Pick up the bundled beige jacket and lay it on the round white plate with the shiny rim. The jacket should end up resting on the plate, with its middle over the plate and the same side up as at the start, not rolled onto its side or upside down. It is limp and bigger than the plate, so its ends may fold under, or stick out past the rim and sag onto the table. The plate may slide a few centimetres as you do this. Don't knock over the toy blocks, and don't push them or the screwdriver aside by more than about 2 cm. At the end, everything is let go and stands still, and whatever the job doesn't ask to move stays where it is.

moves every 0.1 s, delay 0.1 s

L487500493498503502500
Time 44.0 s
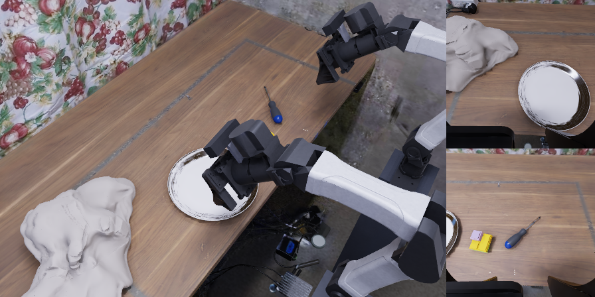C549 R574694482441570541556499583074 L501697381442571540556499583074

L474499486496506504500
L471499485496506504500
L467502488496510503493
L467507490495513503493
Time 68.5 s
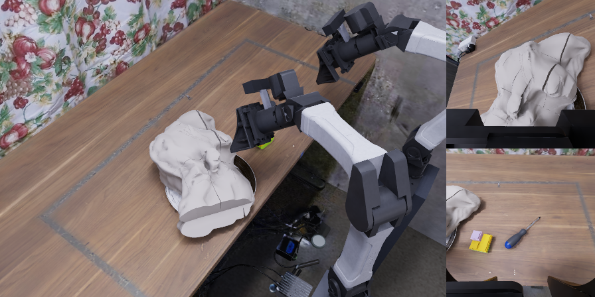C549 R574694482441570541556499583074 L508700415426562524559545567034

L488468482504490510500
L490475486503492508500
L491486489500493506500
L493498491498495504500
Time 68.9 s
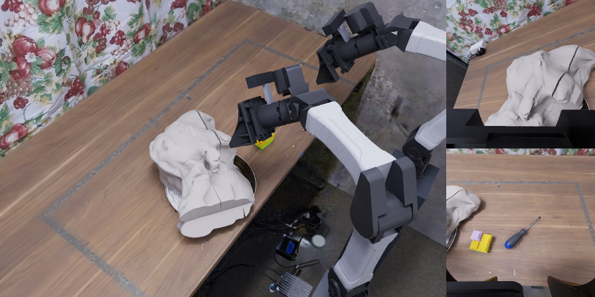C549 R574694482441570541556499583074 L506691412420556523552544573034

L495503495497497502500
L498504498
L499505500
L500506501
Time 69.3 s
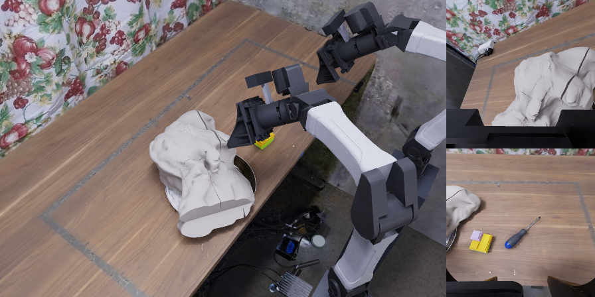C549 R574694482441570541556499583074 L505690411418554520548546574034

L500506501
L500506501
L500506501
L500506501
L500506501
L500506501
L500505501
L501504501
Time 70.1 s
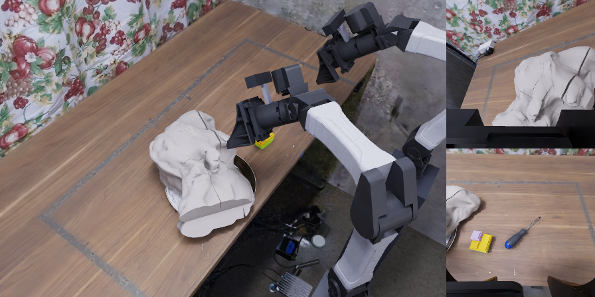C549 R574694482441570541556499583074 L505691411418554519548547574034

L501503501
L501501501
hold
hold
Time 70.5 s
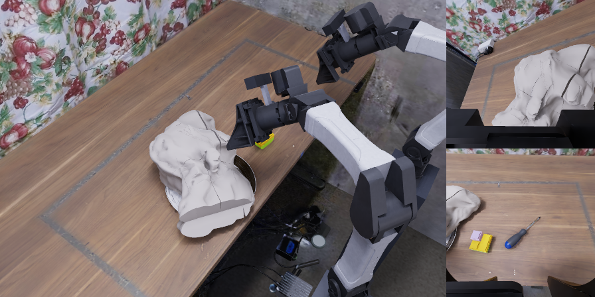C549 R574694482441570541556499583074 L505692411418554519548547574034

hold
hold
hold
hold
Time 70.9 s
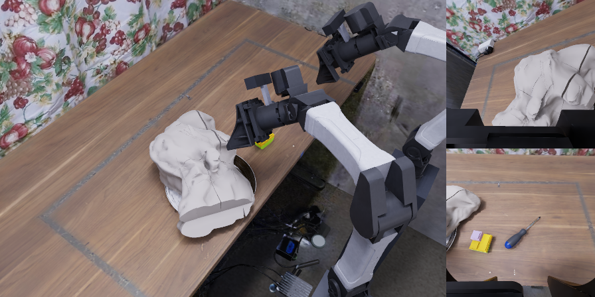C549 R574694482441570541556499583074 L505692411418554519549547574034

hold
hold
hold
hold
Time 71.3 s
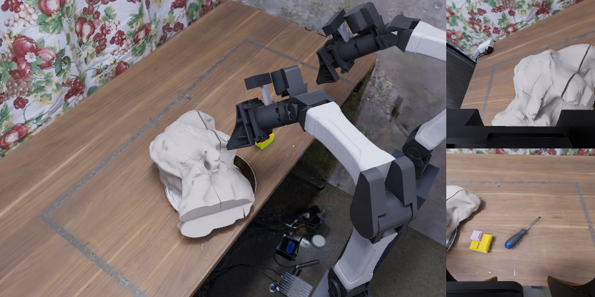C549 R574694482441570541556499583074 L505692411418555519549547573034

hold
hold
hold
hold
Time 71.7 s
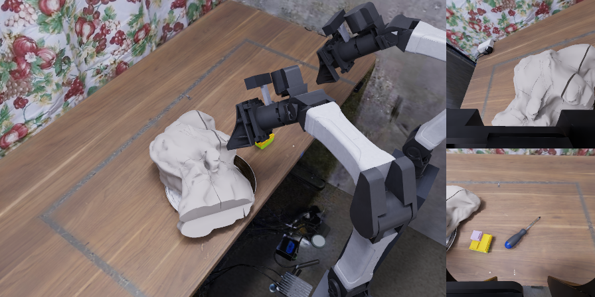C549 R574694482441570541556499583074 L505692411418555519549547573034

done
